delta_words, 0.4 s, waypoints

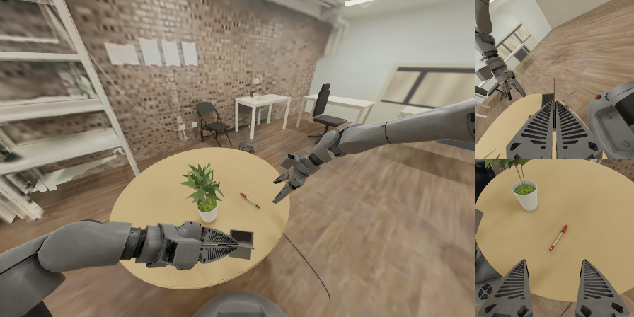R 193 525 517, -48 87 14, 23 -3 97, 119. L -9 446 222, 79 55 27, -10 55 -83, 3. Base. Camera 657, 1 54 84, 100 -1 0

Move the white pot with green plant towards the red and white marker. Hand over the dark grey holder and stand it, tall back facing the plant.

R left 75 down 27 away 34 tipnear 1 cw 27 open 1 L left 145 down 23 near 33 tipnear 6 ccw 13 close 3 B500500502
